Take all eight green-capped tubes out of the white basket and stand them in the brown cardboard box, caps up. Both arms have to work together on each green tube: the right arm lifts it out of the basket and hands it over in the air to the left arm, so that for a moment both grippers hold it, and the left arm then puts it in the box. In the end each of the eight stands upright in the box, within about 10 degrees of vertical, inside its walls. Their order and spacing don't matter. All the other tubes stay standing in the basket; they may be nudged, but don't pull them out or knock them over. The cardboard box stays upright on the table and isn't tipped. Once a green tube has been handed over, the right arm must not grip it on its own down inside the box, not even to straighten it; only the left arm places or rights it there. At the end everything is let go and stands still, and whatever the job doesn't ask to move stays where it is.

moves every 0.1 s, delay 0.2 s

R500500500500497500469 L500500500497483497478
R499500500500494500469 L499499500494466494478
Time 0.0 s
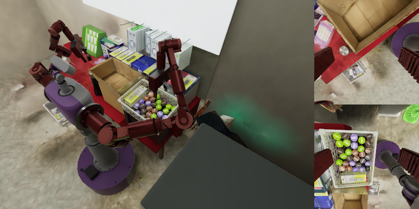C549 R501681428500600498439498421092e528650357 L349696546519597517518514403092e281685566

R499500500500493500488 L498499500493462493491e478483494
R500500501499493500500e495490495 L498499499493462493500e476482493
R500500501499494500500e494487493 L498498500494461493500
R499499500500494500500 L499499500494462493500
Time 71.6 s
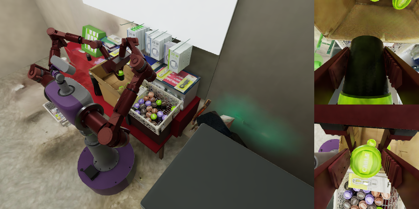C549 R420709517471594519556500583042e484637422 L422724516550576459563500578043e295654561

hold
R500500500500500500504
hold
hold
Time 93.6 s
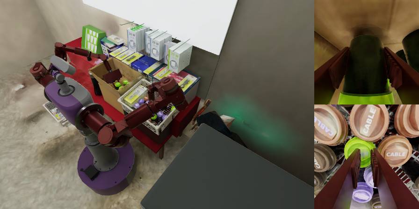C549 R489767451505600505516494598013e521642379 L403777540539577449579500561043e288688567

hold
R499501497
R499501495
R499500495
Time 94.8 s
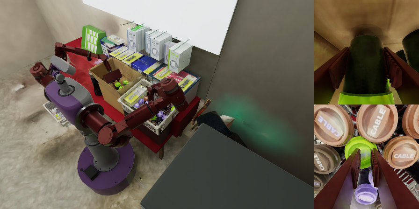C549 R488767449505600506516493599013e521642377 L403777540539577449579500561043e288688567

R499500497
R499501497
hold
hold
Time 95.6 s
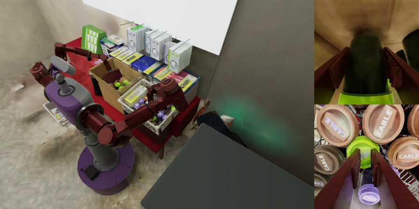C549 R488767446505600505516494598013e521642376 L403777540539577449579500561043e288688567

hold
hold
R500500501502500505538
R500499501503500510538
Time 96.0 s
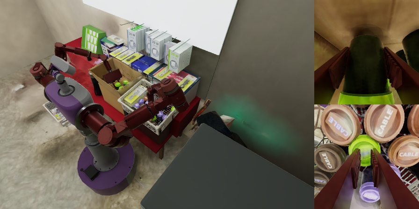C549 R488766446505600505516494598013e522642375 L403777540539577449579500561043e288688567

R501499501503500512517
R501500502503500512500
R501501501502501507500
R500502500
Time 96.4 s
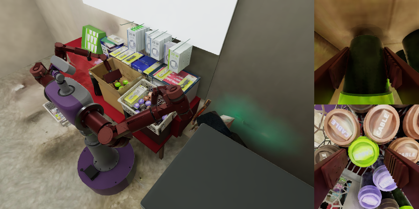C549 R488766447490599509516492598051e526647367 L403777540539577449579500561043e288688567

hold
hold
hold
hold
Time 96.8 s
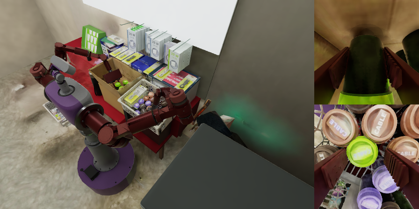C549 R488766447488599510517492598051e527649364 L403777540539577449579500561043e288688567

hold
R499500499500498500500
R499500499500496499500
R499501499500495499500
R498500498499494499500
R498500498499495500500
R498500498500495500500
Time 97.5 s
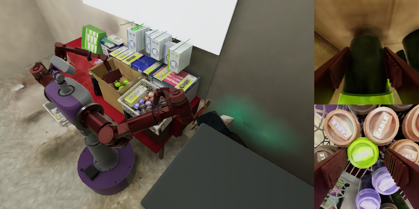C549 R488766446488599509511492599051e527649365 L403777540539577449579500561043e288688567

R499501499500496499500
hold
hold
hold
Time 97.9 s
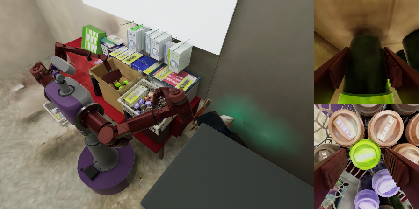C549 R487767446488599508506492600051e527649365 L403777540539577449579500561043e288688567

hold
L500502500
R501500499 L500503501
R501500499500499501500 L500503501
L500503500
R501501500 L500502500
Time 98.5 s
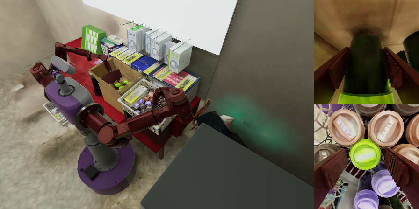C549 R487767446488599508505492600051e527649365 L402778540539577449579500561043e289688567

R501502500
R501502500 L500501500
R500502500
R500503500 L500501500
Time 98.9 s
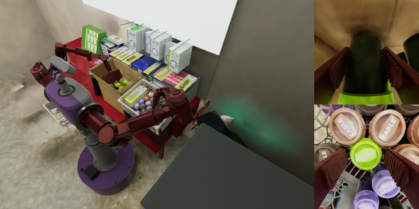C549 R487767446488599508505493600051e528650365 L402779540539577449579500561043e289689567

R500503500 L501501500
R501503500 L500502500
R501503500
R500502500 L500502500
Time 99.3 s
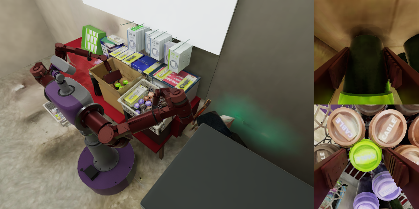C549 R487768446488599508505492600051e528650366 L403779539539577449579500561043e289689567

R500502500
R501503500
R501502500
hold
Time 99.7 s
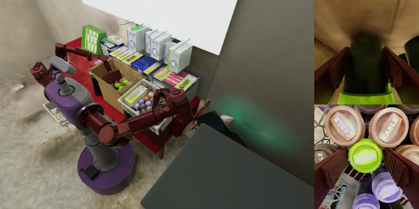C549 R487769446488599508505492600051e528651366 L403780539539577449579500561043e289689567

hold
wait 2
R500500500500499500484 L500501500500500500528
R500500500500499500484 L500501500500500500528
R500500500500500500492 L500500500500500500512
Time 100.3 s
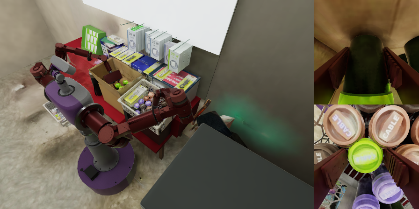C549 R487769446487599508504492600043e528651366 L403780539539577449579500561058e289689567

R500500500500500500492
R500500500500500500493
hold
hold
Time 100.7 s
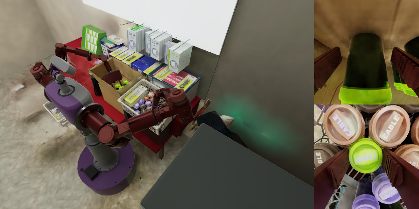C549 R487769446487599508504493600043e528651366 L403780539539577449579500561070e289689567

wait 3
L504486498e500494500
L514448493499499499500e501476500
L520406485500498499500e500455497
L516383476501498500500e497442493
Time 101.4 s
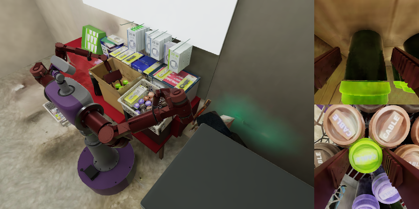C549 R487769446487599508504493600043e528651366 L405772538539576449579501562070e289683567

L505385468503498501500e494440489
L496406468504499501500e491449487
L494441478503500500500e493467490
L497477492e497487495
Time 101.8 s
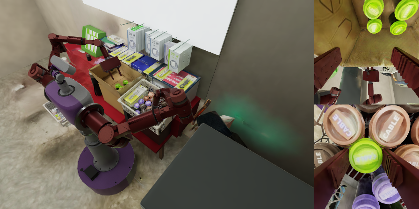C549 R487769446487599508504493600043e528651366 L408726526540578452576501564070e288665564

L499496498
hold
hold
hold
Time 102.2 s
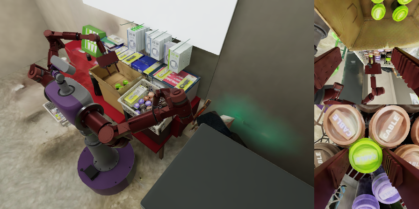C549 R487769446487599508504493600043e527650365 L407720524540578453577500564070e287659562

R499476499e497490490
R495430494e490473471
R492420491e488471466
R495458495e493485481
R499491499
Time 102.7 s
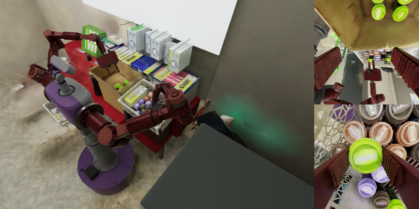C549 R485748444487599508504492600043e526645360 L407720524540578453577500564070e287659562

hold
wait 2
R501497505500501500490e499498504
R500491519500505499490e496494516
R498483538500509497490e491490533
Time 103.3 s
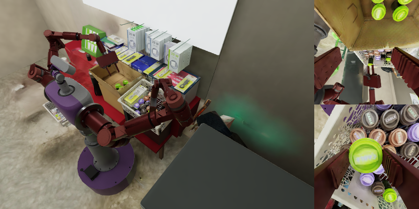C549 R485745444488599508504493600043e523641359 L407720524540578453577500564070e287659562

R492475555501512497490e485486548
R481468568501515497490e477485559
R467464577502517498490e468485568
R450463581503518500490e460487572
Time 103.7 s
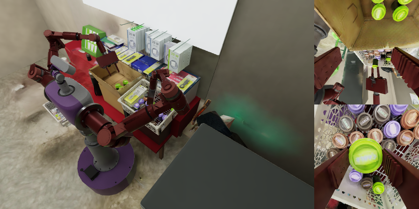C549 R483735465494599510523491597043e517637376 L407720524540578453577500564070e287659562

R434463578502518502490e452491572
R420466571501517504490e445496569
R412472560501517506490e442500562
R409477548500516507490e442504553
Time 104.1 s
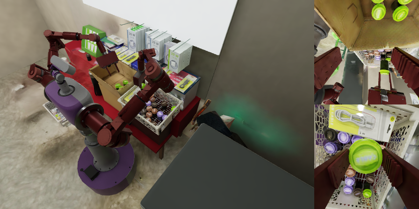C549 R462721495495599515547489588043e502633401 L407720524540578453577500564070e287659562

R413483536499513507490e444506544
R424489524498510506490e451507534
R442493514498508505490e463507524
R465496507498505503490e478505513
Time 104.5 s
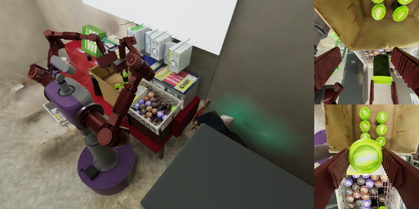C549 R423711515488598516568496573043e479634422 L407720524540578453577500564070e287659562

R487499502e491502505
R497500500
hold
hold
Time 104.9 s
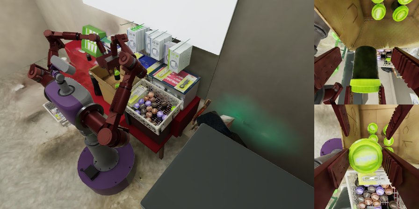C549 R413710516485598515571500570043e471636427 L407720524540578453577500564070e287659562

hold
L507503492e508497500
L518508477e520494500
L519510473e523494500
L509506486e513497500
L502502497
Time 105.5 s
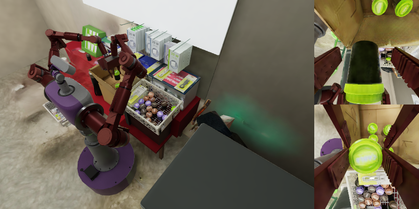C549 R413710516485598515571500570043e471636427 L412722518540578453576500565070e290658562

hold
hold
hold
L500500500500500500465
L500500500500500500465
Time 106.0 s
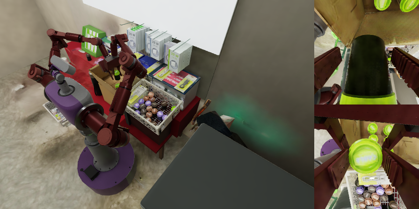C549 R413710516485598515571500570043e471636427 L413723515540578452577500564070e293657562

L500500500500500500485
L500500500500500500494
L500500500500500500494
L500500500500500500494
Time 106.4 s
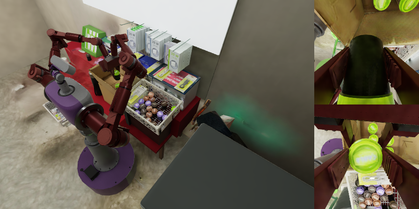C549 R413710516485598515571500570043e471636427 L413723516540578453577500564042e293657562

L500500500500500500504
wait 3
R500497500500500500514
R500495500500500500514
R500497500500500500506
hold
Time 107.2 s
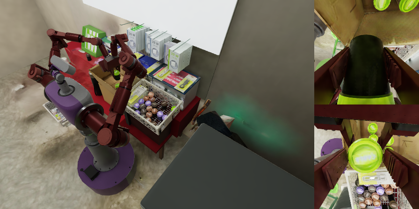C549 R413710516486598515571500570056e471636427 L413723516540578453577500564042e293657562

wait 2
L505516528499492499500e492511503
L507558592497476497500e474537509
L490600638498465498500e458556509
L483570586499478500500e473536504
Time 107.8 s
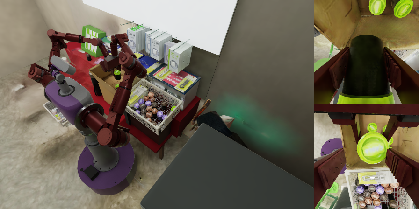C549 R413710516486598515571500570056e470636427 L415729526546577456570499571042e291660563

L480547549499488501500e482521501
L490524527500493500500e491511500
L494512510500497501500
hold
